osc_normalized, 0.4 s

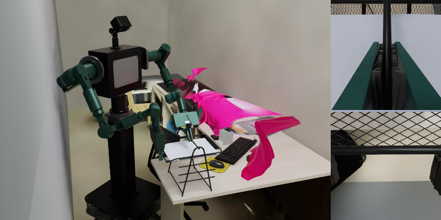R 413 -188 217, 5 7 -100, 77 -64 0, 80. L 535 -39 290, 55 -44 -71, -63 -78 0, 7. Camera 1326 -1482 1070, -52 78 -34, 83 56 0

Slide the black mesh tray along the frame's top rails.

[0.019, 0.020, -0.003, -0.002, 0.003, 0.000, -1.00, 0.000, 0.000, 0.000, 0.000, 0.000, 0.000, 1.00]
